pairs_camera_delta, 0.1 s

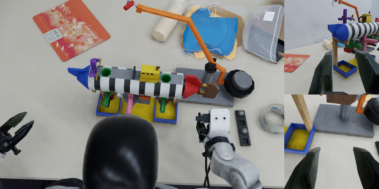R 182 72 851, -4 -50 86, 100 0 5, 42. L -294 63 775, 71 -69 16, 69 63 -36, 28. Camera 893, 0 -50 -87

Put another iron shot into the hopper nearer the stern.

R: position x=+26 y=+7 z=+18 rotation rx=-0.6 ry=+4.1 rz=+5.0 grip=+1 | L: position x=+0 y=+0 z=+0 rotation rx=+0.0 ry=+0.1 rz=-0.1 grip=+1
